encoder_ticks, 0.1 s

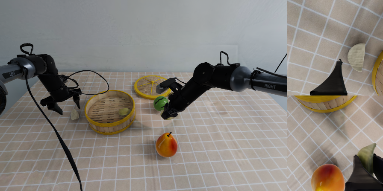R joints 23 109 -79 24 50 -38, 369 -67 94, 14 40 -90, 75 -63 -17, 23. L joints 8 118 -95 -5 66 -15, 431 335 65, 7 -6 -100, 40 -91 8, 65. Camera 12 33 502, 75 -2 -66, -2 -100 2
2314,3286,1144,2325,2616,1613,23,2138,3390,971,1986,2802,1879,65

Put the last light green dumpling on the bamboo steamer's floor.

2350,3296,1090,2307,2634,1683,0,2138,3390,971,1986,2802,1879,66
